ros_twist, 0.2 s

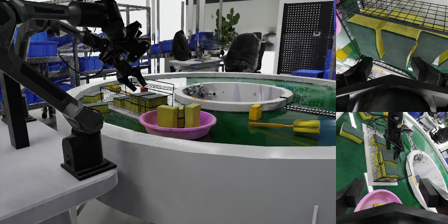R 218 -160 279, 61 66 -44, 71 -21 67, 85. L 433 56 118, 51 -33 -79, 1 93 -38, 68. Camera -315 -960 327, 65 72 -25, 74 -67 0

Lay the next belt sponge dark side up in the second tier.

right_twist: {linear: {x: 0.000, y: 0.000, z: 0.000}, angular: {x: 0.00, y: 0.00, z: 0.00}}
right_gripper: {position: 0.085}
left_twist: {linear: {x: -0.167, y: 0.145, z: -0.003}, angular: {x: 0.45, y: 0.03, z: -0.21}}
left_gripper: {position: 0.085}
